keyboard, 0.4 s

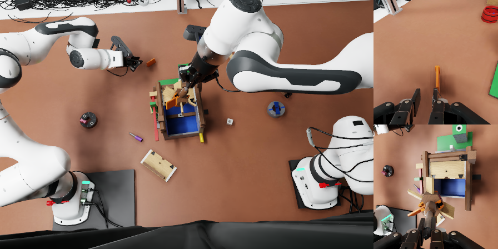R 4 737 417, -34 94 -3, 93 34 12, 13. L -258 1096 759, 54 70 46, 60 6 -80, 23. Camera 1171, -1 94 35, 100 1 0

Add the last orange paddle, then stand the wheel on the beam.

R> x13 L> d1 f1 w1
